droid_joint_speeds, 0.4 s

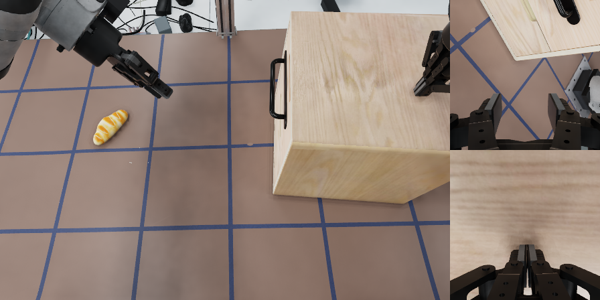R joints -1 -11 -2 -133 -1 122 45, 477 -397 351, 0 0 -100, -100 4 -1, 1. L joints -6 14 -8 -111 -44 109 2, 514 95 335, -28 -64 -71, -52 -52 68, 42. Camera 165 -47 791, 42 3 -91, -3 -100 -5

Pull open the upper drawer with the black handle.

[0.00, -0.01, 0.00, -0.01, 0.00, 0.00, 0.00, 1.00, -0.04, 0.27, -0.07, 0.19, -0.35, 0.14, -0.23, 0.50]
